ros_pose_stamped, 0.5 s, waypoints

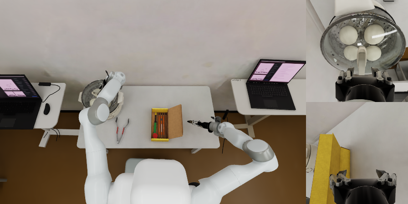R 499 -313 125, 37 60 -71, 1 -76 -65, 89. L 667 418 292, 8 63 -77, -99 13 -1, 54. Camera 58 -16 1413, 43 1 -90, 3 -100 0
right_pose: {position: {x: 0.4986, y: -0.3131, z: 0.1253}, orientation: {x: -0.922, y: 0.062, z: -0.178, w: 0.340}}
right_gripper: {position: 0.0886}
left_pose: {position: {x: 0.6675, y: 0.4178, z: 0.2917}, orientation: {x: -0.623, y: 0.705, z: 0.223, w: 0.257}}
left_gripper: {position: 0.0540}

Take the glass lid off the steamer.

right_pose: {position: {x: 0.4988, y: -0.3132, z: 0.1255}, orientation: {x: -0.922, y: 0.062, z: -0.178, w: 0.339}}
right_gripper: {position: 0.0894}
left_pose: {position: {x: 0.6699, y: 0.4345, z: 0.2743}, orientation: {x: -0.620, y: 0.707, z: 0.222, w: 0.258}}
left_gripper: {position: 0.0546}
